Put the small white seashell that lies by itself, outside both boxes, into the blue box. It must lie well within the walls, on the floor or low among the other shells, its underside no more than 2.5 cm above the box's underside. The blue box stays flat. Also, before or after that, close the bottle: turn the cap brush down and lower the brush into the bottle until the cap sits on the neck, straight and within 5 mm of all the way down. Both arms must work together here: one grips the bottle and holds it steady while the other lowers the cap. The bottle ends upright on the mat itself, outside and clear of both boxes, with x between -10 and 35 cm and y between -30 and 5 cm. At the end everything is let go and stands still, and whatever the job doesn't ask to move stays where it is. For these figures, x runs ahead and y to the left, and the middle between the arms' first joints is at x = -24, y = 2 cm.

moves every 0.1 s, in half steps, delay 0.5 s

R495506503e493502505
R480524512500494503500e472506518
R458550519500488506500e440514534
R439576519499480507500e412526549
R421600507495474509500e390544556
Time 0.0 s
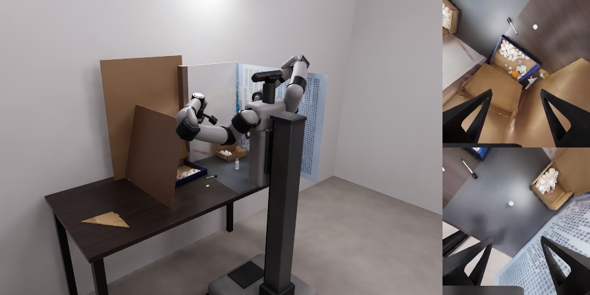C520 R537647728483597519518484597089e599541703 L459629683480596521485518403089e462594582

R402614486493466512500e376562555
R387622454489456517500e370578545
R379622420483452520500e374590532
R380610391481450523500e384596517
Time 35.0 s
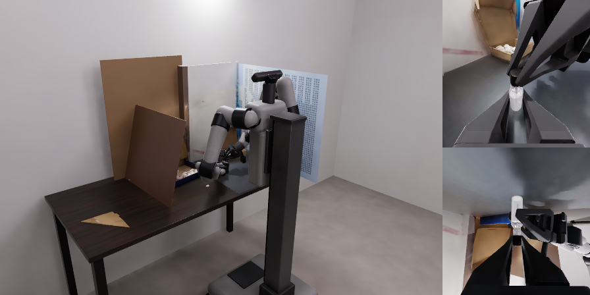C520 R500685723423556469537500407015e569584727 L502696726525526593597499474021e481647602

R507504498
R505504497
R507504498
R507504498
R507504498
R507504498
R507504498
R507504498
R505504497
R503502497
hold
R503504500e497504500
R500512500e493510499
R500516503e493512499
R499510502e496510499 L496500499
L496500499
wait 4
R500502500e500502500
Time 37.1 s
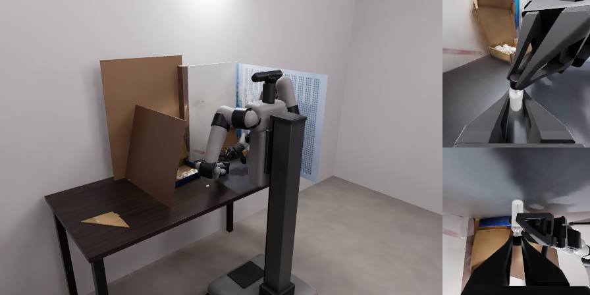C520 R500687723423556469538500407015e568585727 L502696726525526593597499474021e481647602

R503504500e502504501
R503504500e502504501
R503504500e502504501
R503504500
R503504500
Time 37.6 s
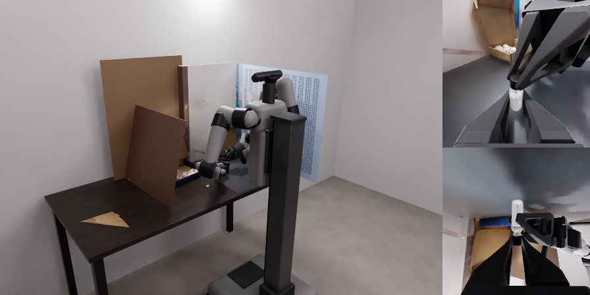C520 R500687723423556469538500407015e568585727 L502696726525526593597499474021e481647602

R501504498
R501504498
R503504500
R503504500
R501504498
R501504498
R503504500500502500521
R503504500500502500521
R501502498500500500514
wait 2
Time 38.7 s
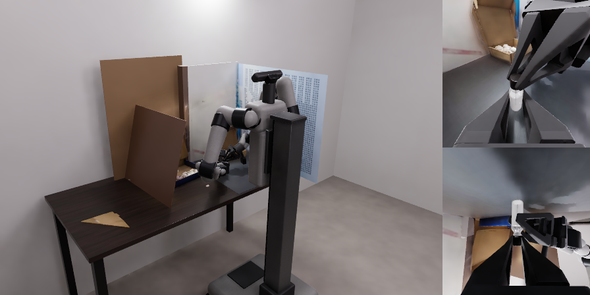C520 R500687723423555469538500407015e568586727 L502696725525526593597499474021e481647602

hold
hold
hold
hold
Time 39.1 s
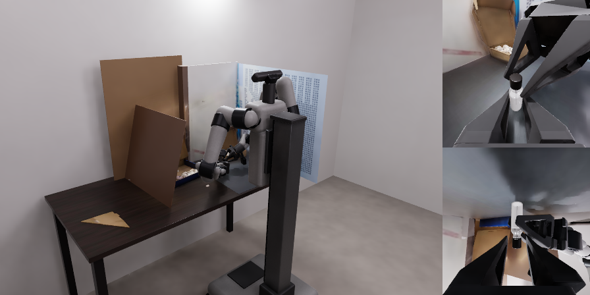C520 R500687723423555469537500407034e568586727 L502696726525526593597499474021e481647602

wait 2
R509472508e513474500
R528418516e541428495
R531398519e552412491
R516436524e532446493
R505482509
R502502494
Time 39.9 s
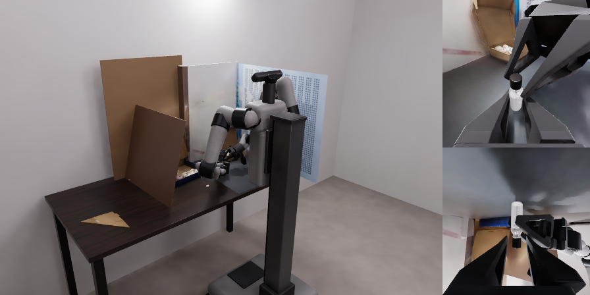C520 R501687722423556468537499407034e570583727 L502696726525526593597499474021e481647602

R500502494
R500502494
R501502496
hold
